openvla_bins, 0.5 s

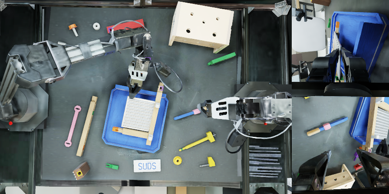R 208 29 703, -41 4 91, -91 5 -41, 60. L -51 -6 752, -17 86 49, -4 -50 86, 4. Camera 859, 2 -5 -100

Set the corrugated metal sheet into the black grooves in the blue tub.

128 128 128 128 128 128 255 127 133 129 129 132 118 0
